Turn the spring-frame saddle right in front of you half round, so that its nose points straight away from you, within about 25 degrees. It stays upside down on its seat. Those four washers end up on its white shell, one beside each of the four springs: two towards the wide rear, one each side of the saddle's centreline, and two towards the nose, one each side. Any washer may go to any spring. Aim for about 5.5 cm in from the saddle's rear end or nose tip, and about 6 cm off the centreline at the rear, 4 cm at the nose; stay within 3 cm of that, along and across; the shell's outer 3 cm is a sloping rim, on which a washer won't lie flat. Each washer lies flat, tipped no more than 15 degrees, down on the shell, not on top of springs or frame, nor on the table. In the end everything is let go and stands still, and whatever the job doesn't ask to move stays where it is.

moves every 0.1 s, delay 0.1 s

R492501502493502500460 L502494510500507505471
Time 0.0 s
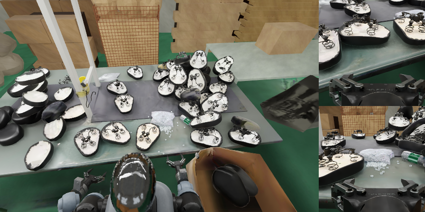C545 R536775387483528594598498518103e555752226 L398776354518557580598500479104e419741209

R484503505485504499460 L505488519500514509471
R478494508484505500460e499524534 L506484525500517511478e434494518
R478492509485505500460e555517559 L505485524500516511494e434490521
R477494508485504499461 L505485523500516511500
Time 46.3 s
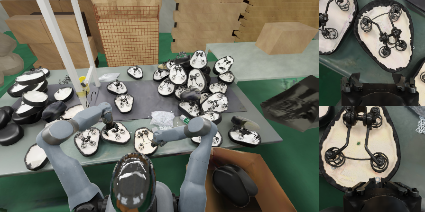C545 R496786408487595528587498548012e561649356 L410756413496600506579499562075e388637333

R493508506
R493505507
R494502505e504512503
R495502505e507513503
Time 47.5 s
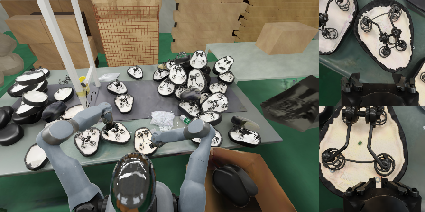C545 R493792409486595527588499548012e563659359 L410756413496600506579499562075e388637333

R498497503
R498498503
R498498502
hold
hold
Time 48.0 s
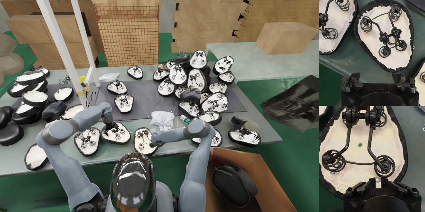C545 R493792410486595528588499548012e563659359 L410756413496600506579499562075e388637333

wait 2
R500500500500500500514
R500500500500500500511
R500500500500500500509
hold
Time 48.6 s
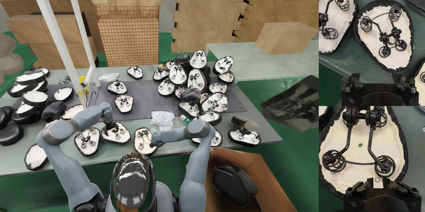C545 R493792410486595528588499548021e563659359 L410756413496600506579499562075e388637333

hold
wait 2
R502493498
R503485495
R505475491
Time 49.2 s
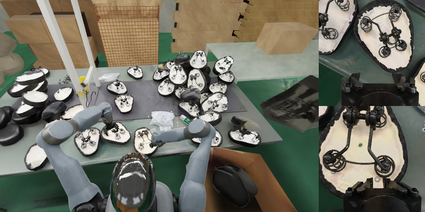C545 R493790410486595528588499548022e564658358 L410756413496600506579499562075e388637333

R505470487
R506465486
R507464486e523484483
R508463487e525486482
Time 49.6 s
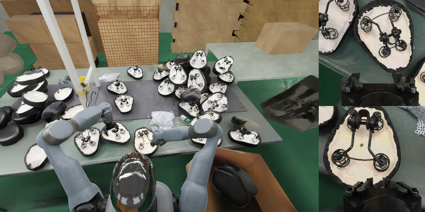C545 R496778406486595528588499548022e569650353 L410756413496600506579499562075e388637333

R507463486
R503477491
R500492496
R500501497
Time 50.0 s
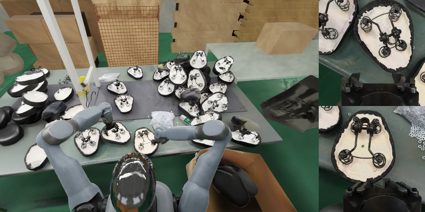C545 R498766402486595528588499548022e576645347 L410756413496600506579499562075e388637333

hold
hold
hold
hold
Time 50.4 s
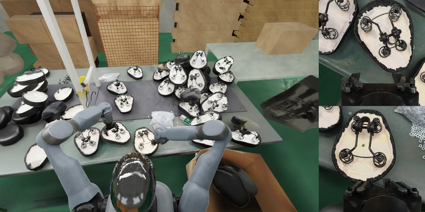C545 R498767402486595528588499548022e576645347 L410756413496600506579499562075e388637333

hold
hold
hold
hold
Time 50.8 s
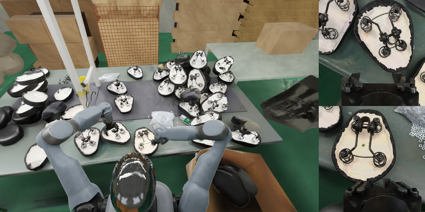C545 R498767402486595528588499548022e576645347 L410756413496600506579499562075e388637333

hold
hold
hold
hold
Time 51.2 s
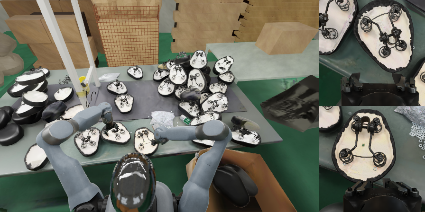C545 R498767402486595528588499548022e576645347 L410756413496600506579499562075e388637333

done
